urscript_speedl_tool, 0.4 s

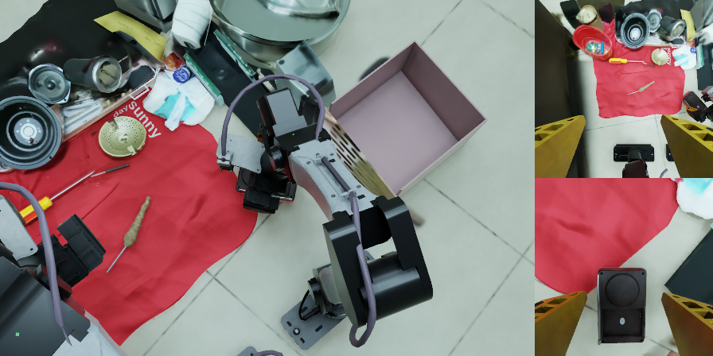R -11 995 325, -36 93 12, 19 -5 98, 94. L -282 723 116, -30 88 37, 77 0 63, 94. Camera 1042, 1 95 30, 100 -1 0

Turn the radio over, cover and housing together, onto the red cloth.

speedl(in_tool([-0.018, -0.004, 0.056, 0.11, -0.07, 0.04]), a=5) # right
rq_move(0) # right
speedl(in_tool([0.000, 0.000, 0.000, 0.00, 0.00, 0.00]), a=5) # left
rq_move(0) # left
